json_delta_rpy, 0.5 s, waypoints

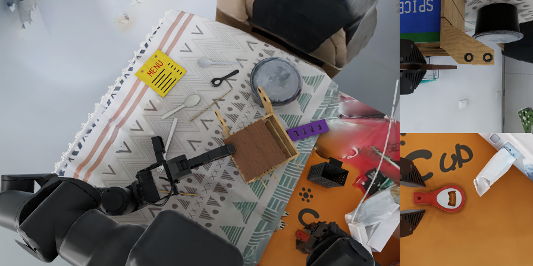R 228 -318 35, -1 -1 -100, -99 14 0, 37. L 325 15 189, 77 -64 1, 0 1 100, 9. Camera 164 18 1035, 19 11 -98, 49 -87 0

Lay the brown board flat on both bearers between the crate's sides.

{"right": {"position": {"x": 0.0, "y": 0.1, "z": 0.0}, "grip": 0.35}, "left": {"position": {"x": 16.7, "y": -7.9, "z": -15.3}, "rotation": {"roll": 0.8, "pitch": -0.4, "yaw": -0.5}, "grip": 0.00}}
